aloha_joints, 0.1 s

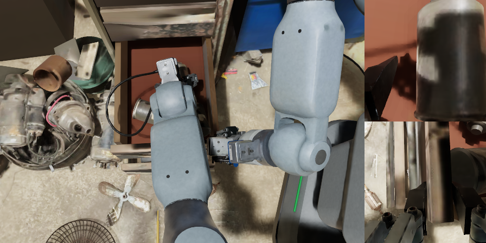R joints -131 -77 93 127 156 5 76, 372 -9 426, 50 -6 -86, 33 -91 26, 25. L joints -32 -82 89 -77 -112 31 -2, 524 -192 358, 17 -52 -84, -86 -50 14, 83. Camera 393 156 1187, 9 -26 -96, -96 -30 -1
[-0.556, -1.423, 1.549, -1.350, -1.946, 0.536, -0.029, 0.81, -2.289, -1.341, 1.617, 2.217, 2.719, 0.080, 1.326, 0.24]

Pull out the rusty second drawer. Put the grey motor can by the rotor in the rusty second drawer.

[-0.634, -1.389, 1.515, -1.388, -1.991, 0.587, -0.038, 0.83, -2.289, -1.341, 1.617, 2.217, 2.719, 0.080, 1.326, 0.19]
